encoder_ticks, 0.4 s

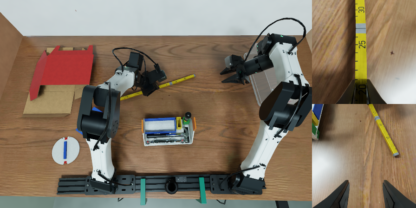R joints -12 136 122 -92 -46 -111, 426 -226 136, -1 75 -67, 100 2 1, 38. L joints -14 125 83 -29 33 50, 435 63 33, 17 -58 -80, -93 -35 6, 13. Camera 32 53 820, 37 2 -93, 0 -100 -2
1907,3598,3436,1002,1524,781,38,1893,3467,2988,1722,2419,2618,13

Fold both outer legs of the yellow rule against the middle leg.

1907,3598,3436,1002,1524,781,38,1858,3533,3071,1634,2501,2827,0
